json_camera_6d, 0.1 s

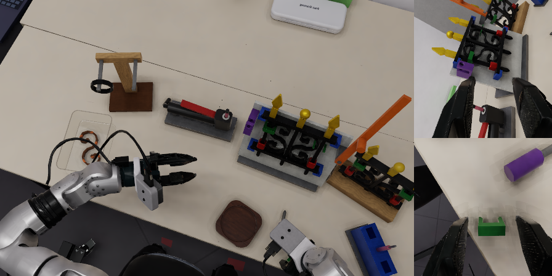R 185 258 860, -18 16 97, 72 -65 24, 46. L -33 59 778, 98 -9 17, -2 82 57, 36. Camera 922, 0 -36 -93
{"right": {"position": [0.185, 0.258, 0.860], "rotation": [-0.671, -0.742, -0.001, 0.720, -0.652, 0.239], "gripper": 0.046}, "left": {"position": [-0.033, 0.059, 0.778], "rotation": [0.187, 0.563, -0.805, -0.024, 0.822, 0.569], "gripper": 0.036}}

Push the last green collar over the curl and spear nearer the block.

{"right": {"position": [0.183, 0.262, 0.862], "rotation": [-0.669, -0.744, -0.003, 0.720, -0.648, 0.250], "gripper": 0.014}, "left": {"position": [-0.033, 0.060, 0.778], "rotation": [0.189, 0.563, -0.805, -0.025, 0.822, 0.569], "gripper": 0.036}}
